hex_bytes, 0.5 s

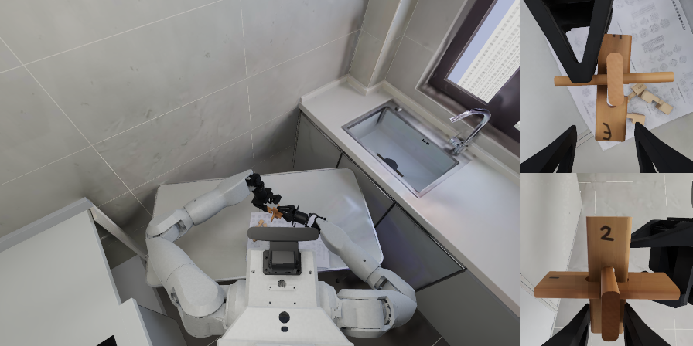R 69 1273 621, -92 1 40, 0 -100 2, 27. L 11 1256 630, 34 92 -20, -48 -2 -88, 49. Camera 1445, -2 83 55, 100 2 0

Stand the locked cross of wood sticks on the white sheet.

800800800800800800CEF7F680789E8047FC7F978A
